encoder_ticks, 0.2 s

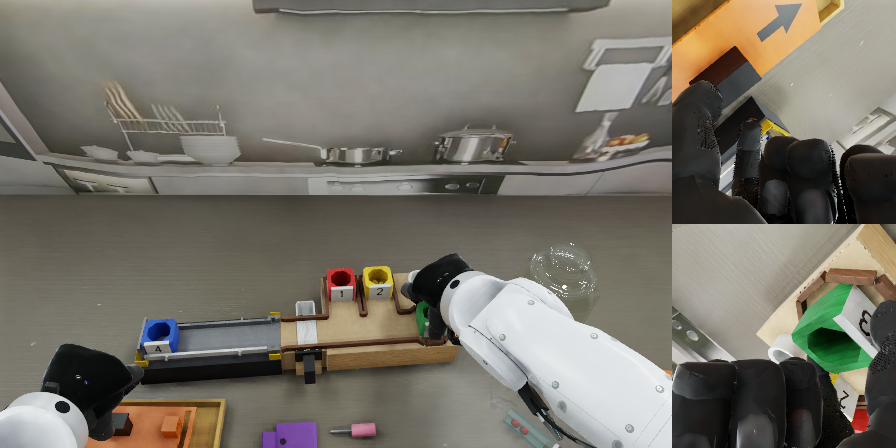R joints -60 -53 39 -89 -74 3 30, 527 -158 78, 0 0 -100, -99 -14 0, 40, tips -26 -124 179, -27 -184 179, -13 -137 112, 2 -131 102, 13 -132 90. L joints 92 -22 -47 -123 74 36 -33, 364 269 88, 6 -1 -100, 100 6 6, 32, tips -2 130 183, -4 177 182, 2 139 117, 13 138 107, 27 128 86. Camera 73 -8 682, 73 0 -68, 1 -100 1
1361,1449,2486,1033,1212,2087,2388,40,-26,-124,179,-27,-184,179,-13,-137,112,2,-131,102,13,-132,90,3099,1799,1519,643,2888,2463,1677,32,-2,130,183,-4,177,182,2,139,117,13,138,107,27,128,86

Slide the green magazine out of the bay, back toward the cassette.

1362,1449,2485,1033,1212,2086,2389,0,-26,-124,179,-27,-184,179,-13,-137,112,2,-131,102,13,-132,90,3099,1799,1519,643,2888,2463,1677,34,-1,130,183,-3,176,182,2,139,117,13,138,107,27,128,86
